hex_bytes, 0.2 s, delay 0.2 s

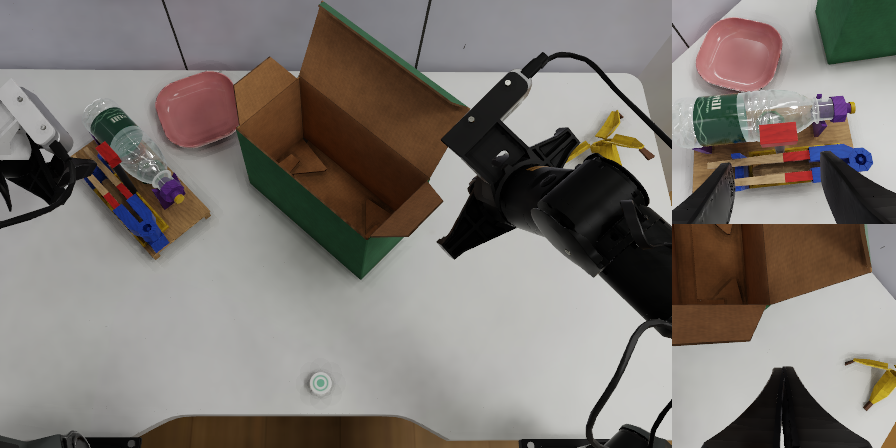R 162 581 292, -10 85 51, 73 -29 62, 0. L -327 671 382, 46 77 44, 69 0 -72, 55. Camera 856, 1 92 39, 100 -1 0

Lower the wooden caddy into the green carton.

800800800800800800FFF7FB80587480B7FE802796
